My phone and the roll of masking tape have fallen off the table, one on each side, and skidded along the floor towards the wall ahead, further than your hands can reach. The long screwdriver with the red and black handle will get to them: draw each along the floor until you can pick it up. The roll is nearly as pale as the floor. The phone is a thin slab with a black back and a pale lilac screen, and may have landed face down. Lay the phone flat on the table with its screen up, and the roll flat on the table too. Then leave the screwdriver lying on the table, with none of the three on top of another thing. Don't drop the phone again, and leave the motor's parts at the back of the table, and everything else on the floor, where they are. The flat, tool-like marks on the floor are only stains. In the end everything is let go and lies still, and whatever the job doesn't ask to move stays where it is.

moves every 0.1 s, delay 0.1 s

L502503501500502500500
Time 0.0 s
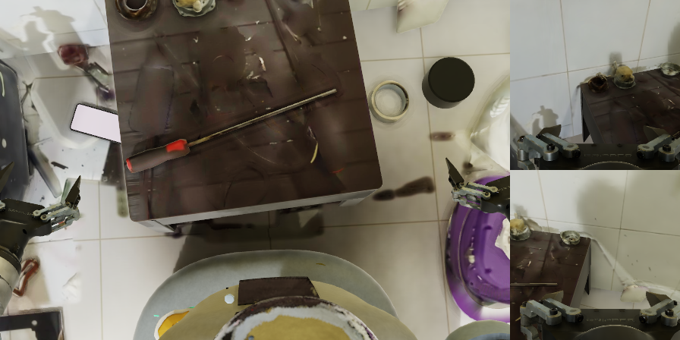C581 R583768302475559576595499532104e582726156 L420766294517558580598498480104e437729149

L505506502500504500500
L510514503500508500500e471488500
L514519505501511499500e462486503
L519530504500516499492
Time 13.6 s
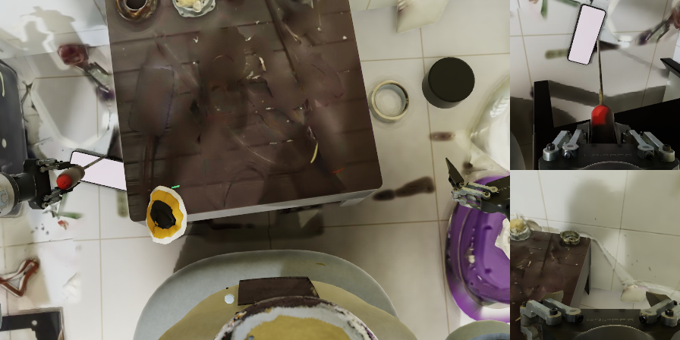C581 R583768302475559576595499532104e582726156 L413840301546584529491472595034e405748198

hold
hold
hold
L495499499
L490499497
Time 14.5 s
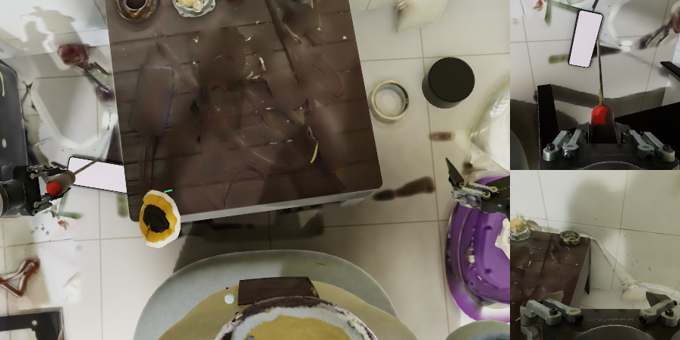C581 R583768302475559576595499532104e582726156 L407840296546584530490471595034e404746194

L501501472
L504500472
L507500473
L508500473
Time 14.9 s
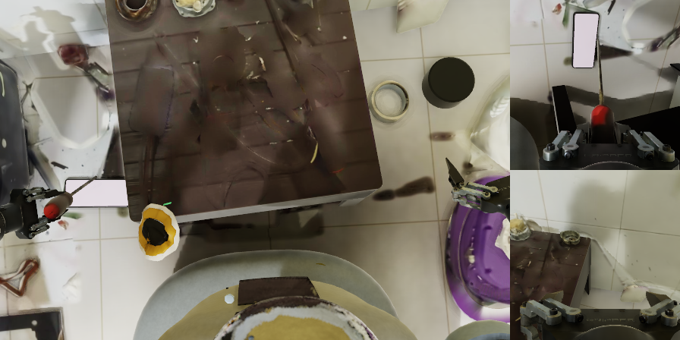C581 R583768302475559576595499532104e582726156 L408840286546584530490471595034e405743186

L507500473
L506500472
L505501477
L504501483
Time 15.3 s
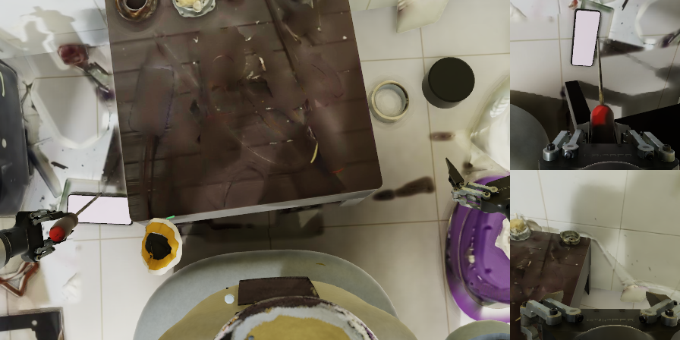C581 R583768302475559576595499532104e582726156 L411840275546584530490472595034e407740178

L502500492
L501499497e496495497
Le495496499
hold
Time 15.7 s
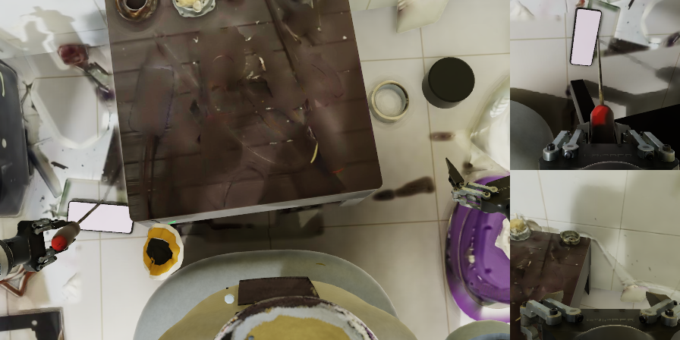C581 R583768302475559576595499532104e582726156 L411840274546584530490471595034e408739175

hold
hold
L496500497
L490500495
L485501487
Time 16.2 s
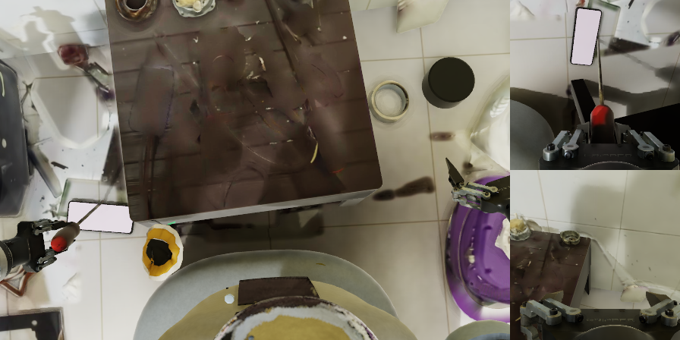C581 R583768302475559576595499532104e582726156 L411840273546583530491471595034e406737174

L481501480
L484502473e491482487
L487501471e491480485
L498501469
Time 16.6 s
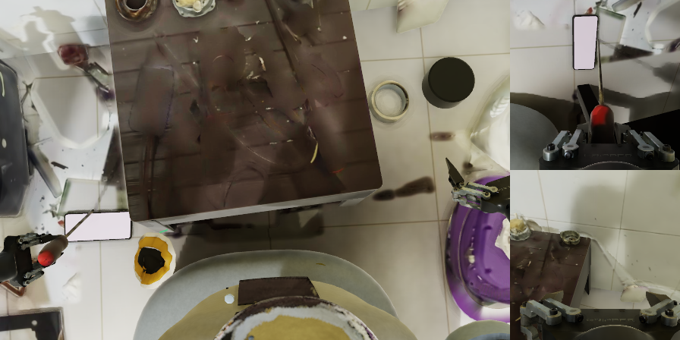C581 R583768302475559576595499532104e582726156 L405839264546583531490471595034e405733170

L506502470
L514501475
L518500476e500481482
L519500476e497478483
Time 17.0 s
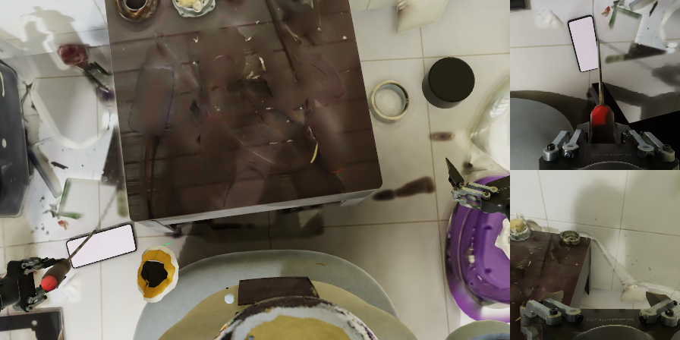C581 R583768302475559576595499532104e582726156 L410840255546583531489471595034e407727163

L518500473
L515501476
L511501483
L505500492e493488497
